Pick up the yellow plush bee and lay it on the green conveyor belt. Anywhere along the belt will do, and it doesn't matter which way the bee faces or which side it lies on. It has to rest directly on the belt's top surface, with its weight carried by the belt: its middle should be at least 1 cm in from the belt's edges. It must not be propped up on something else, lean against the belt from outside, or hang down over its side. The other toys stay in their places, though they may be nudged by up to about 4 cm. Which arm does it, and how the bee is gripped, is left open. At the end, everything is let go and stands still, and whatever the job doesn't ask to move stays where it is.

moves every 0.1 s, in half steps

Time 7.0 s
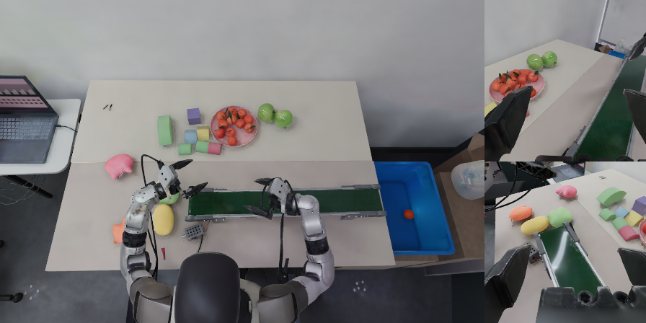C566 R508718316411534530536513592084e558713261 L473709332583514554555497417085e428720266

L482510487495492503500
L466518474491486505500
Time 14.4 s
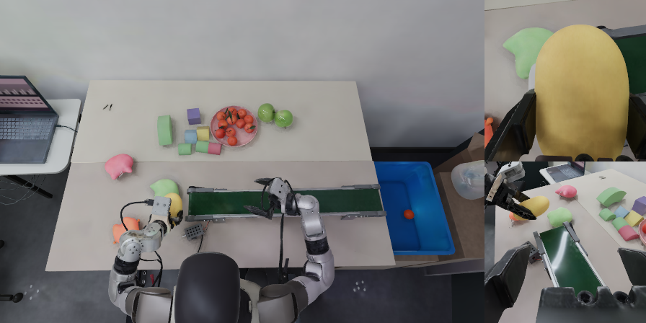C566 R508718316411534530536513592084e558713261 L449741313515573567598500479062e422722251

L578486517503542505509
L559492512500530500500
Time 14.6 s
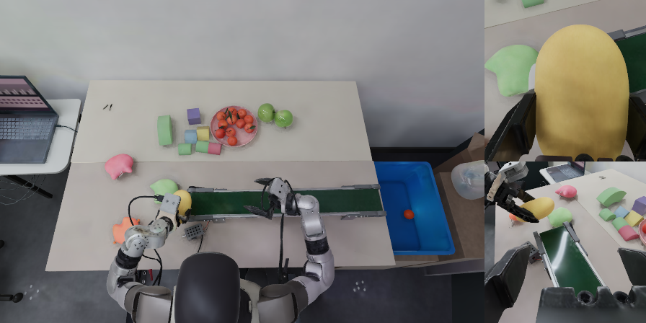C566 R508718316411534530536513592084e558713261 L457739315523572566594500467062e422720255

L553500509498528502500
L563498511495532503500
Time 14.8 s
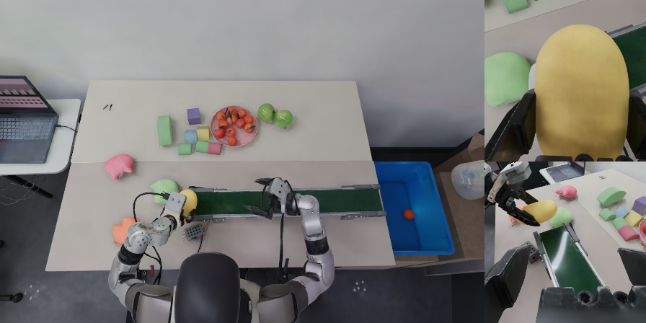C566 R508718316411534530536513592084e558713261 L462739315529572563591500459062e423719259

L555496513497526504500e503476543
L555504509495528505500e504470545
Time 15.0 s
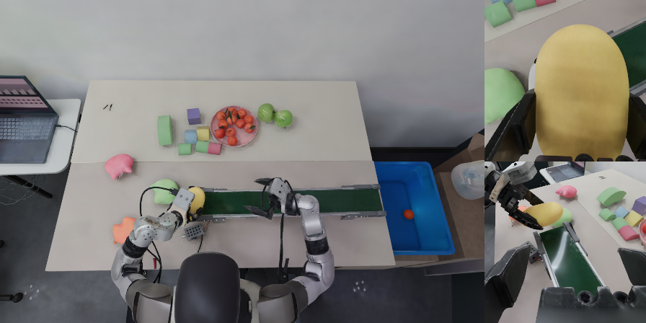C566 R508718316411534530536513592084e558713261 L467738316533573560587501450062e424718264

L565506511493534505500
L553502513495526503500
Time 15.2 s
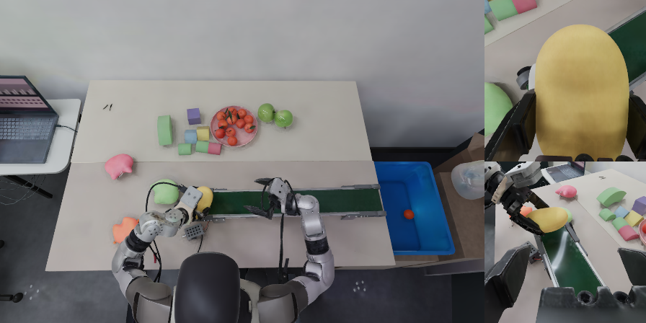C566 R508718316411534530536513592084e558713261 L474738317540574555581500441062e425715268

L547508512493528507500
L553510513491532507500
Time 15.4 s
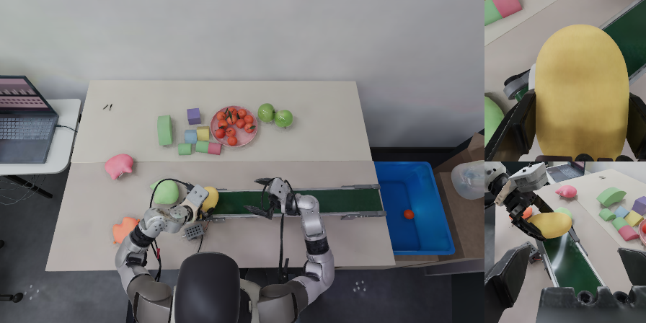C566 R508718316411534530536513592084e558713261 L478738318544575549575499434062e427714272

L560510518492540511500e527456557
L552520517489540514500e526448553
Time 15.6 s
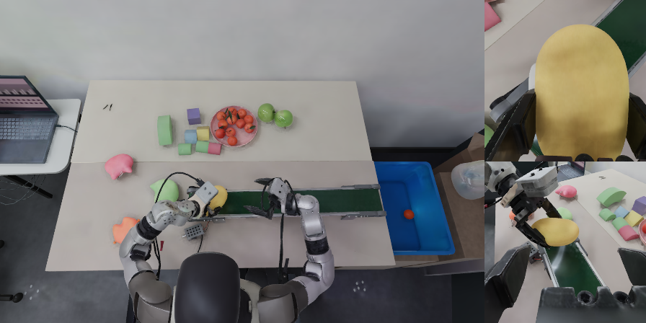C566 R508718316411534530536513592084e558713261 L484739319548578541566499425062e430710277

L542526515489538514500
L534532512487538514500
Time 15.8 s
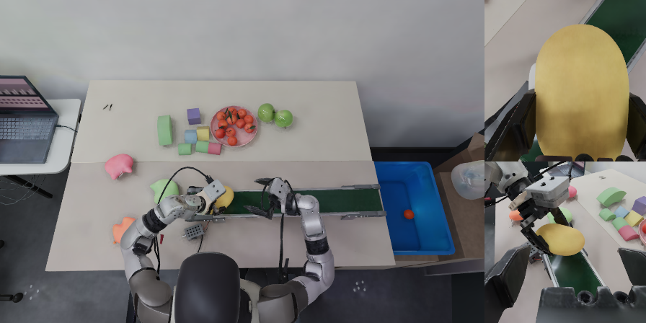C566 R508718316411534530536513592084e558713261 L489741319550581531556498417062e433706281

L522536512492528513500
L514536513496518510500
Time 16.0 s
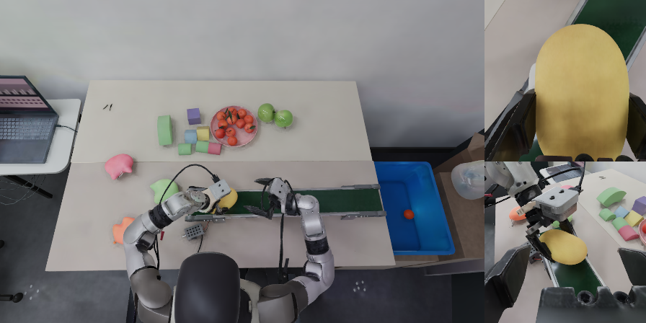C566 R508718316411534530536513592084e558713261 L491745319549584524548497412062e435704283

L506528511499508506500
L502516514
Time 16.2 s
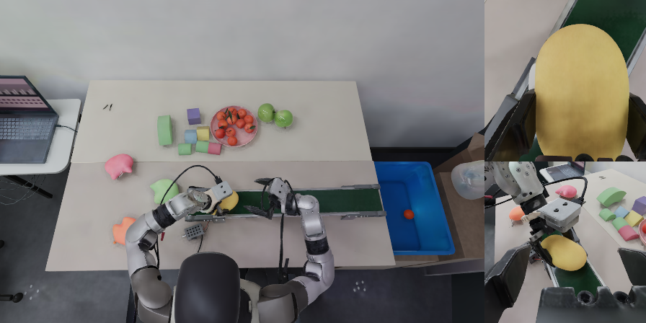C566 R508718316411534530536513592084e558713261 L491749319548585521546496411062e436704283

L500504514506500501500
L502498514506500499500
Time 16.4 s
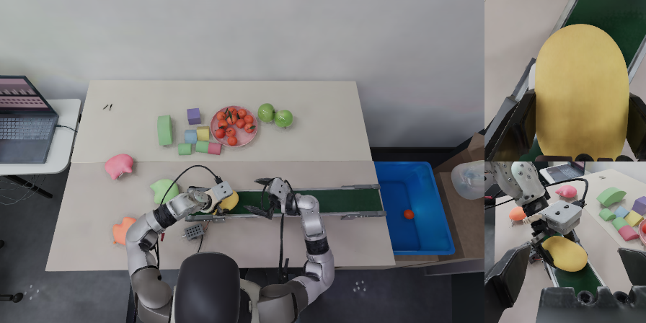C566 R508718316411534530536513592084e558713261 L491749319548585521546496411062e436704283

L500496510504500499523
L498494510504498501523
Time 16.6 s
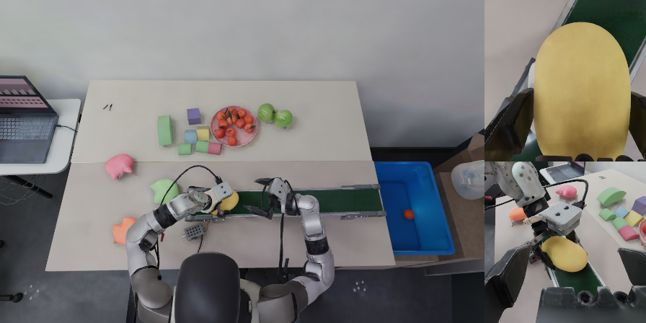C566 R508718316411534530536513592084e558713261 L491750319548585521545496411077e436705283

L500492510504498501513
L500490512
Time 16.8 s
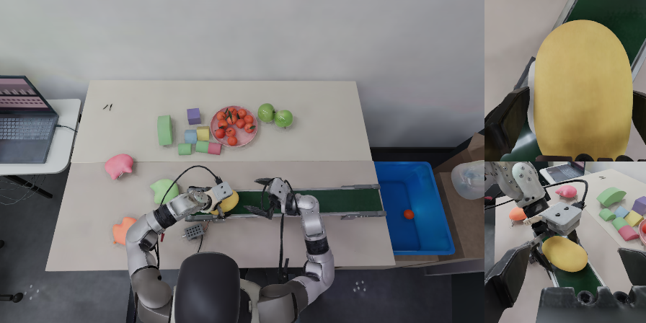C566 R508718316411534530536513592084e558713261 L491750319548585521546497411084e436705283

L500490510
L500490510
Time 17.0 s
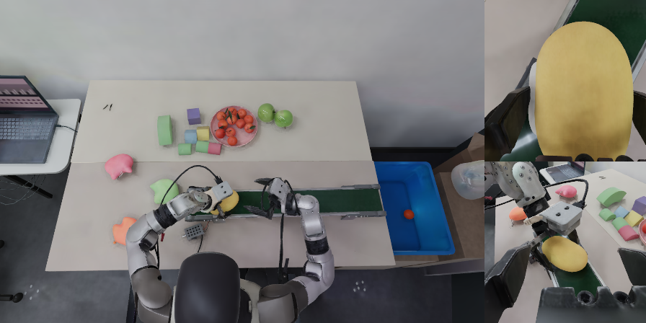C566 R508718316411534530536513592084e558713261 L491750320548585522546497411084e436705283

L501492508
L499478504505500495500
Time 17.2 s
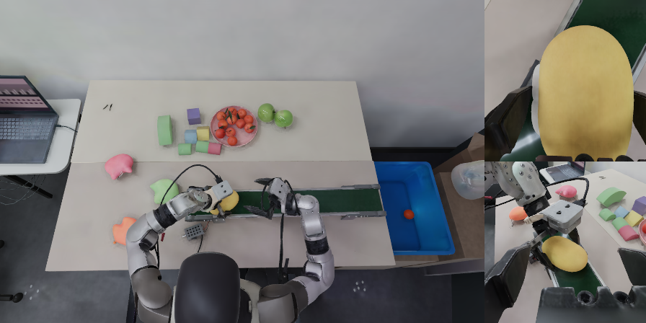C566 R508718316411534530536513592084e558713261 L491749320548585523546498411084e436704283

L496462501506500491500
L489426492512500480500
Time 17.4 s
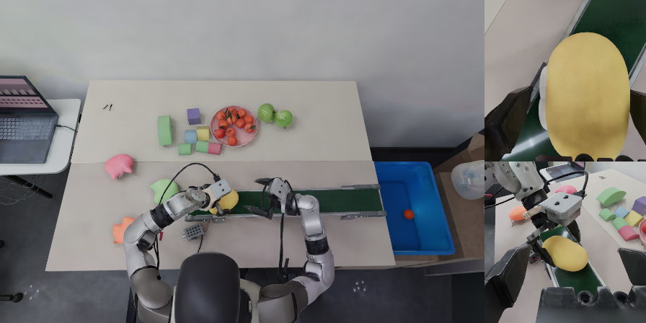C566 R508718316411534530536513592084e558713261 L490745321550582526547499412084e434703282

L483402483513502472500
L478398476515502470500
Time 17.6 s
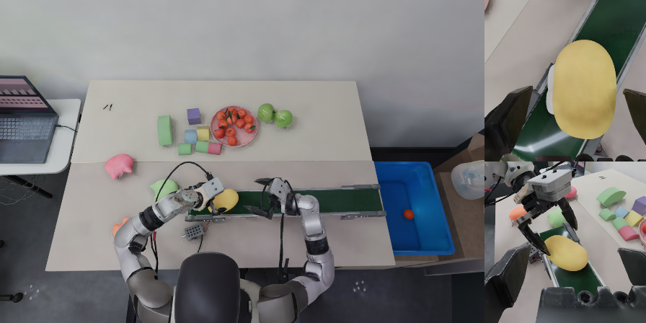C566 R508718316411534530536513592084e558713261 L487736320556577530547500412084e428702280

L478410472513504470500
L490444478508504479500
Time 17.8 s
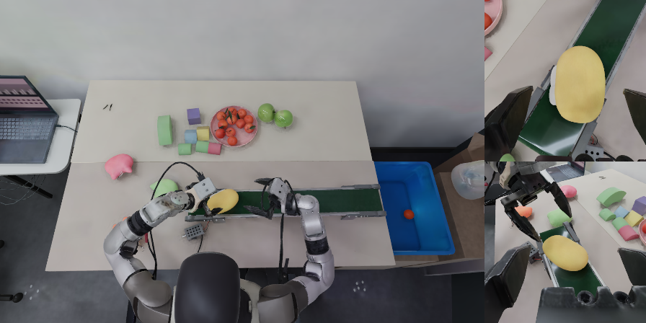C566 R508718316411534530536513592084e558713261 L484731319560573532548500412084e424700277

L502470488504504489500
L509490495501504494500
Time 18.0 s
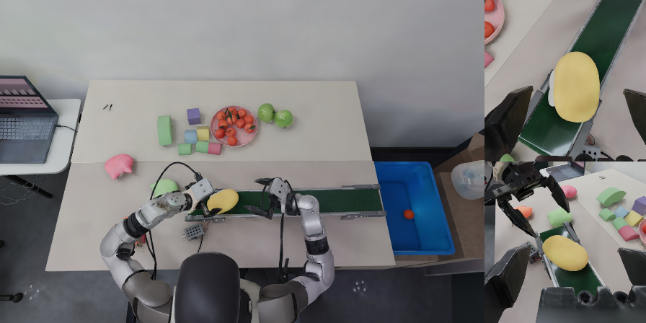C566 R508718316411534530536513592084e558713261 L484727318564569533546499411084e423700276

hold
hold
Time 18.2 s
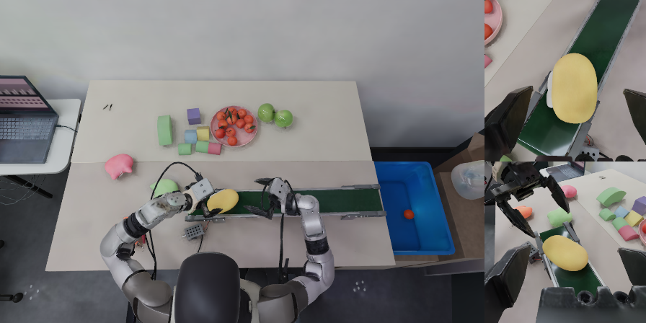C566 R508718316411534530536513592084e558713261 L485727317565569532545499411084e422700276

hold
hold
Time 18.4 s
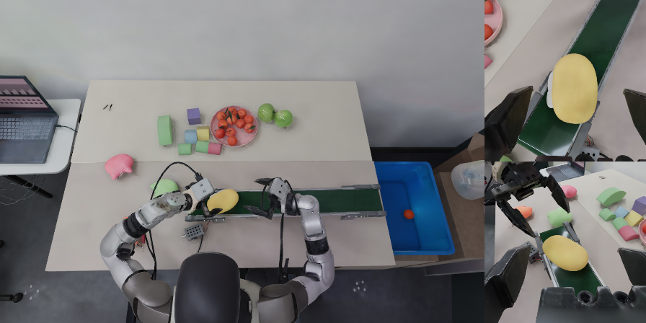C566 R508718316411534530536513592084e558713261 L485727317565569532546499411084e422700275

hold
hold
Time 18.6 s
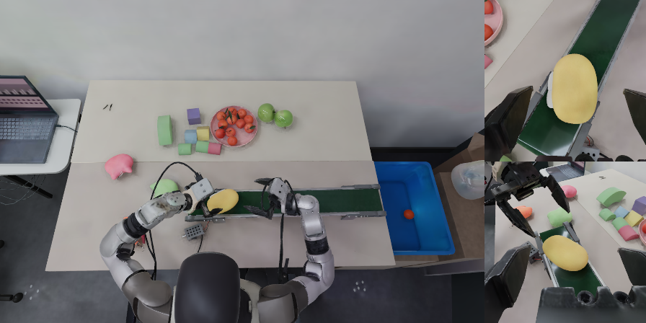C566 R508718316411534530536513592084e558713261 L485727317565569532546499411084e422700275

hold
hold
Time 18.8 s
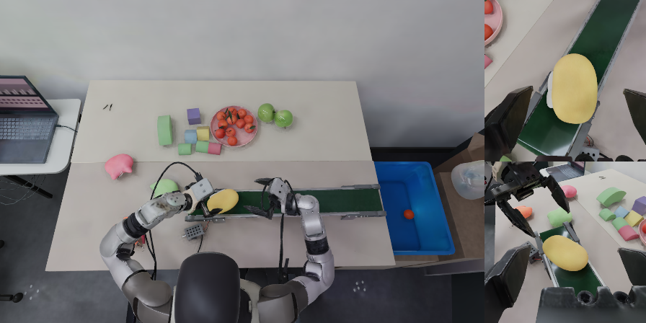C566 R508718316411534530536513592084e558713261 L485727317565569532546499411084e422700275

hold
hold
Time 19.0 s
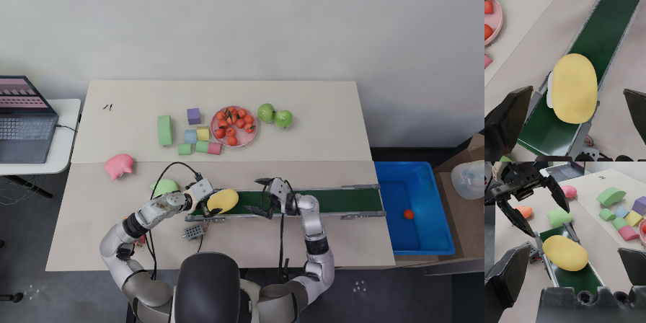C566 R508718316411534530536513592084e558713261 L485727317565569532546499411084e422700275

hold
hold
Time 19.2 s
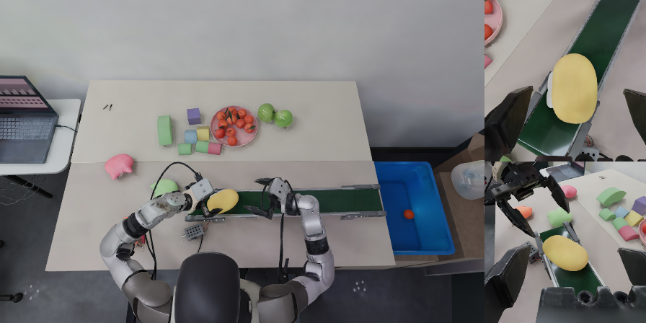C566 R508718316411534530536513592084e558713261 L485727317565569532546499411084e422700275

hold
hold
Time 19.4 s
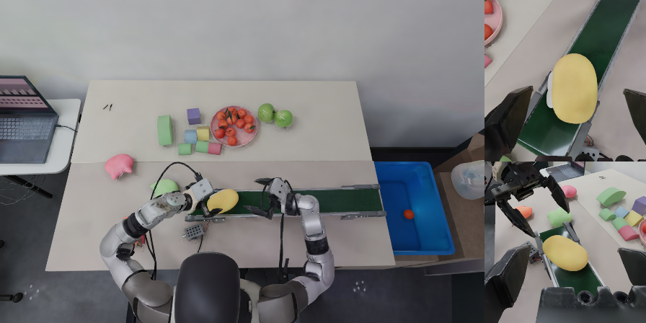C566 R508718316411534530536513592084e558713261 L485727317565569532546499411084e422700275

done
